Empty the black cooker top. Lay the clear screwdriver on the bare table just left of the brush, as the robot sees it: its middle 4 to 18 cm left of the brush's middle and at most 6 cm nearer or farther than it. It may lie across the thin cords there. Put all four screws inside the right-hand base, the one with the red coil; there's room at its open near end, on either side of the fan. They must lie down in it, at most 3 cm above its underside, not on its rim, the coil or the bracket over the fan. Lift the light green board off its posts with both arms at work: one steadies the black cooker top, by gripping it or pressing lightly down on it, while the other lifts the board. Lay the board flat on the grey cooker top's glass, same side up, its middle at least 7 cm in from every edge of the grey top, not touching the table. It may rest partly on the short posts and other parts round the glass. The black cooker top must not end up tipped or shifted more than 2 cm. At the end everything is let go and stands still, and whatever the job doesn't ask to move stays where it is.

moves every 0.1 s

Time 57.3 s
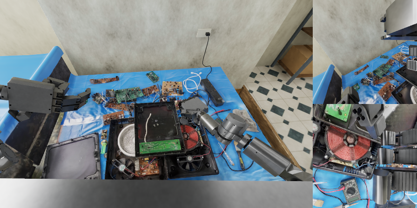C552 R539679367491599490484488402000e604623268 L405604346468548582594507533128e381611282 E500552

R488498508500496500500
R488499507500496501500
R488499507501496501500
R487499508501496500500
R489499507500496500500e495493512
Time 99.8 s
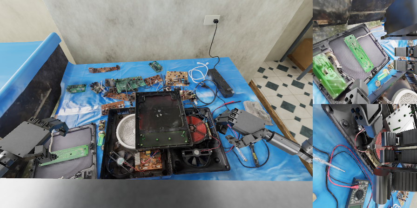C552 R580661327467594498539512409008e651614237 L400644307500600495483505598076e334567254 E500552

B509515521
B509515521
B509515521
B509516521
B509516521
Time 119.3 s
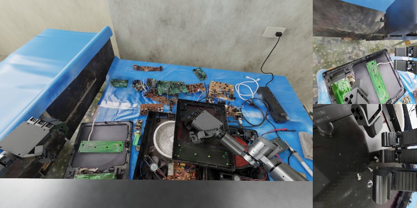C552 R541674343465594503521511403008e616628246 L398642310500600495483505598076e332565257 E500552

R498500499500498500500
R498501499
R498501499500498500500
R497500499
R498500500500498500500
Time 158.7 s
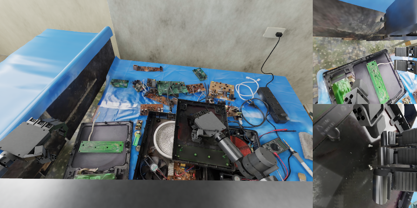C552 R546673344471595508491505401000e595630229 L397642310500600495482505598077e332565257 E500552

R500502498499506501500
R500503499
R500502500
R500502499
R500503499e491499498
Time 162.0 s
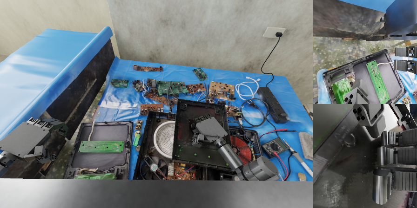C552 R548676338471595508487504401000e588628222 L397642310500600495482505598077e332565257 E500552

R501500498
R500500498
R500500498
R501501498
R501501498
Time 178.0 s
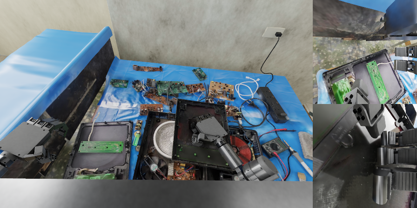C552 R547675339466594508487503401000e586628224 L397642310500600495482505598077e332565257 E500552

hold
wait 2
R500501501
R500502502
R500501502
R500501501
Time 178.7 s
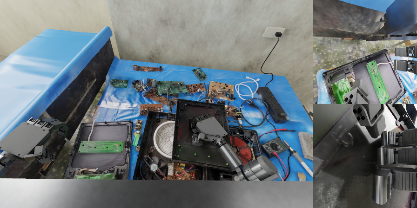C552 R547676340466594507487503401000e586628224 L397642310500600495482505598077e332565257 E500552

R500502500
R499503500
R499502500
R500502500
R500502500
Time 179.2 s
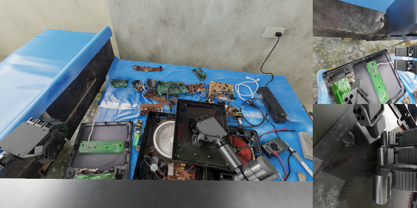C552 R547677339466594507487503401000e586628224 L397642310500600495482505598077e332565257 E500552

hold
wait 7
R500500501
R499500502
R499501501
R500502501
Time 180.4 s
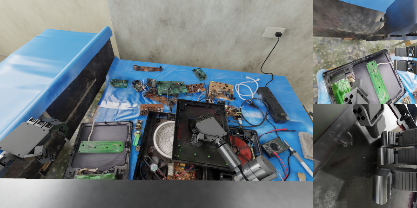C552 R547677340466594507487503401000e585628225 L397642310500600495482505598077e332565257 E500552

R500502500
R500502500
R500502500
R500502501
R500502501
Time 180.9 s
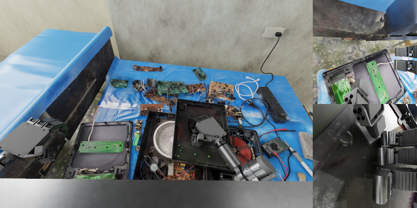C552 R546677340466594508487503401000e585628225 L397642310500600495482505598077e332565257 E500552

R500502500
hold
hold
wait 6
R500500500
R500499500
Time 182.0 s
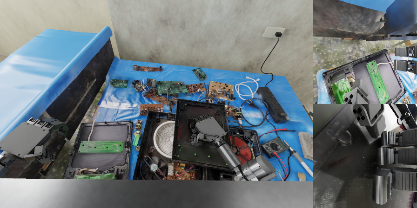C552 R546677340465594508487503401000e585628226 L397642310500600495482505598077e332565257 E500552

R500499500
R500498500
R500498500
R500497500
R500497500
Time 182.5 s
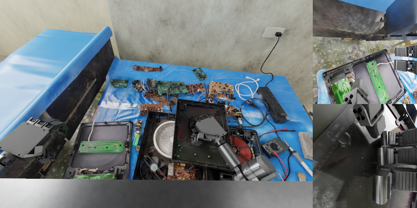C552 R546676340466594508487503401000e585628225 L397642310500600495482505598077e332565257 E500552

R500497500
R500498500
hold
hold
hold
R500493500
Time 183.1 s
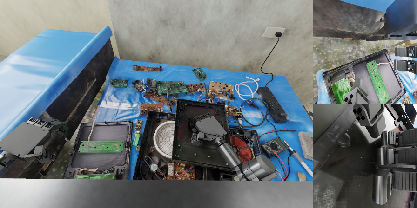C552 R546675340465594508487503401000e587628225 L397642310500600495482505598077e332565257 E500552

R500486500
R501485500
R501486500
R503486498
R504486495
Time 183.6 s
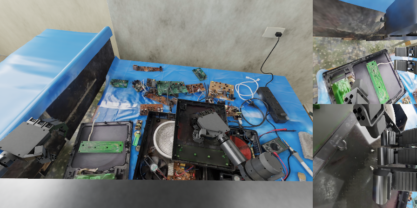C552 R547667340465593508487503401000e597630223 L397642310500600495482505598077e332565257 E500552

R507492492e515500492
R509498489500501500500e503498487
R510500489
R506498488
R508498489500501500500
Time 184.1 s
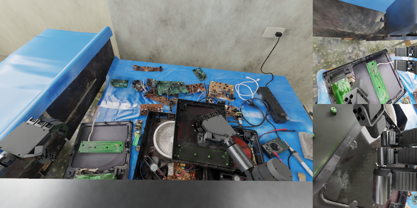C552 R551665335465593508485503401000e602629217 L397642310500600495482505598077e332565257 E500552

R506499491
R506500491
R508501490
R509501488500501500500
R508501488
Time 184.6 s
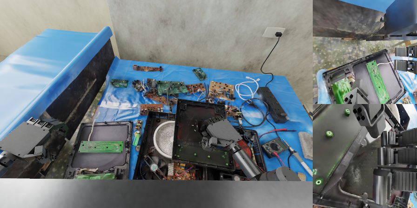C552 R555665329466594509484503401000e601627211 L397642310500600495482505598077e332565257 E500552

R508501488
R506500491
R506501491500501500500
R508501490
R508501488e499495488
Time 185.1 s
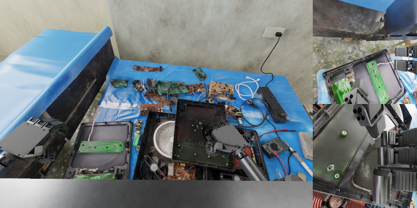C552 R559665324466594509483503402000e598624205 L397642310500600495482505598077e332565257 E500552

R508500488
R508500488500501501500
R507501491
R506501491
R508500490500501500500
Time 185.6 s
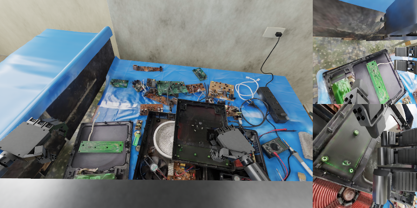C552 R563665318466594509482503402000e596621200 L397642310500600495482505598077e332565257 E500552

R508500488
R508501488
R508501489499501500500
R507501491
R507501491
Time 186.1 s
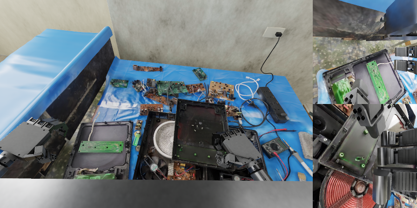C552 R567665313466594509480503402000e595619195 L397642310500600495482505598077e332565257 E500552

R508500489
R508500488500501500500
R508501489
R508501489
R506501491
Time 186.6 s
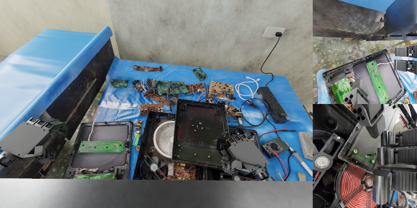C552 R572666307466594510479503402000e593615191 L397642310500600495482505598077e332565257 E500552

R506501490500501500500
R508500489
R509500489
R508501489
R508501488500501500500
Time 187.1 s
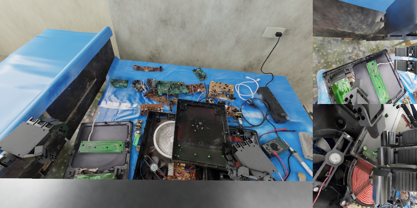C552 R576665302467594510478503402000e592612187 L397642310500600495482505598077e332565257 E500552

R507500491
R506500491
R507501490
R508501488500501500500
R508501488
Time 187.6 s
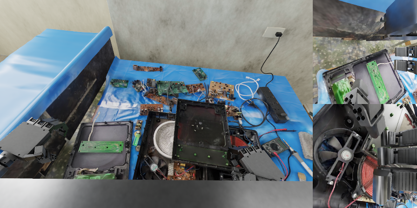C552 R580665296467594511477503403000e591609185 L397642310500600495482505598077e332565257 E500552

R508501489
R507500491
R507500491500501500500
R508501490
R508501489
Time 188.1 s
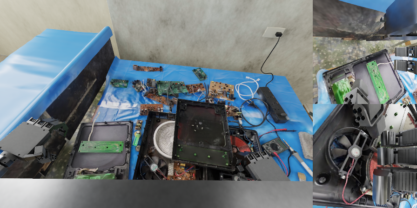C552 R584666291467594511476503403000e590607182 L397642310500600495482505598077e332565257 E500552

R508500488500501501500
R508500488
R506501491
R507501491e493498499
R508501490500501500500e492497499
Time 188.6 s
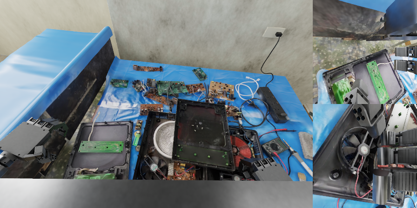C552 R588666285467594511475503403000e589605181 L397642310500600495482505598077e332565257 E500552

R508501489
R508500489
R509501488500501500500
R507501491
R506501491
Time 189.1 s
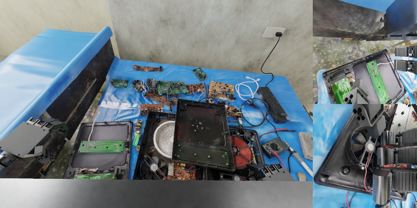C552 R592666280467593512473503404000e588603180 L397642310500600495482505598077e332565257 E500552

R507501490e493499501
R508502489500501500500e492499501
R508502489
R508501489
R507501491
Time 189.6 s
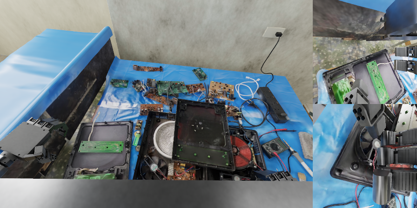C552 R596667274467594513472503404000e588602179 L397642310500600495482505598077e332565257 E500552

R506504492500501500500e495502503
R506508491e494504505
R506509492
R506508493
R504506495
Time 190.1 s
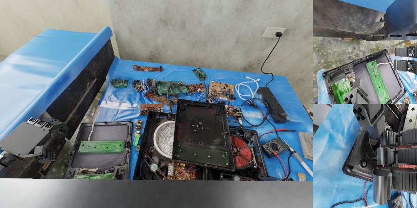C552 R599671269467594512471503404000e588603181 L397642310500600495482505598077e332565257 E500552

R502507497
R501508499
R501509499e496506506
R500508500e496506506
R500507500
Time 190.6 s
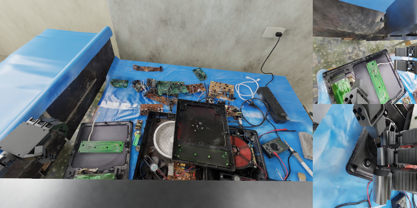C552 R600675268467594512471503404000e588606183 L397642310500600495482505598077e332565257 E500552

R500507499
R500505500
R500504500
R500505500
R500505500
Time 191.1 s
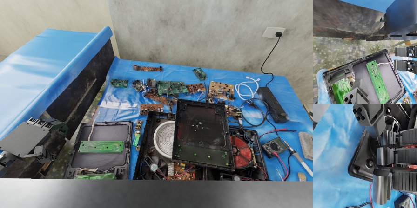C552 R600677268467594512471503404000e589607184 L397642310500600495482505598077e332565257 E500552

R500504500
R499504501
R500504501
R500503500
R500503500
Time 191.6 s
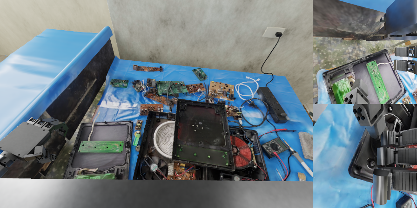C552 R600679268467594512471503404000e589608185 L397642310500600495482505598077e332565257 E500552

R500503500
R500502500
R500502500
R500503500
R499503500
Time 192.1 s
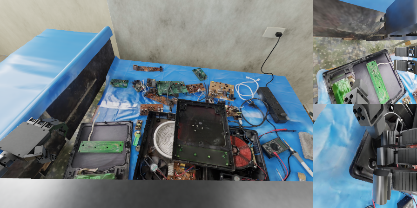C552 R600680268467594512471503404000e590608185 L397642310500600495482505598077e332565257 E500552

R499502500
R500503500
R500503501
R500503501
hold
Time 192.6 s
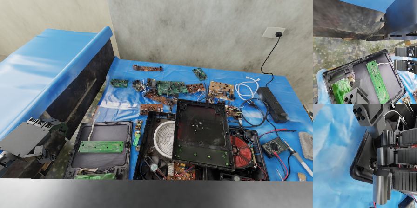C552 R600681268467594512471503404000e590609186 L397642310500600495482505598077e332565257 E500552

hold
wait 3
R498486502
R496471504
R493467507
R492469509
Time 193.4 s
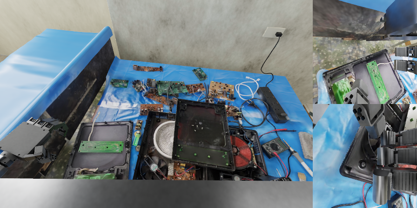C552 R599672271467594513472503404000e587605182 L397642310500600495482505598077e332565257 E500552

R492481510
R492494509
R492497510
R492496511
R492497511e490504507
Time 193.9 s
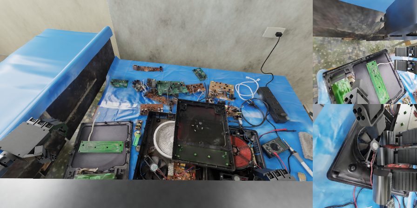C552 R594666276467594512472503404000e582603182 L397642310500600495482505598077e332565257 E500552

R492497511500499500500e490505508
R493497511
R493499511
R492500511501499500500
R492500511
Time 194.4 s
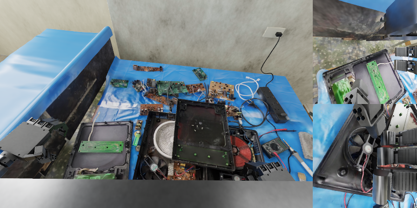C552 R590665282467594512473503404000e579605185 L397642310500600495482505598077e332565257 E500552

R491500511
R491501511
R492501511
R492501512500499500500
R493501510
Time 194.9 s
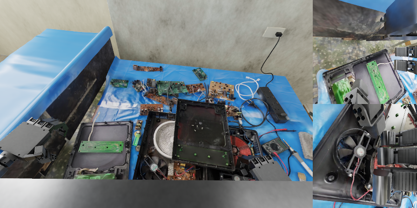C552 R585665288467594512474503403000e577607188 L397642310500600495482505598077e332565257 E500552

R493500510
R493500511500499500500
R492501511e504505502
R492501511
R492501511501499500500
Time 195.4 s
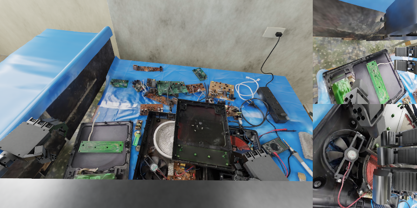C552 R581665294467593512475504403000e577609189 L397642310500600495482505598077e332565257 E500552

R492501512
R492500512
R493500509
R493500509e505504501
R492501511500499500500e507505502
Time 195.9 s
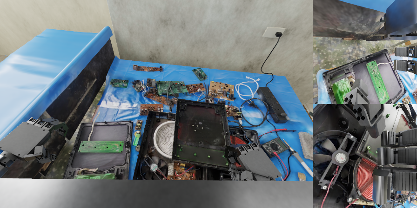C552 R577665300466593513476505403000e576611192 L397642310500600495482505598077e332565257 E500552

R492501511
R492501511
R492501512500499500500
R492500512
R492500512
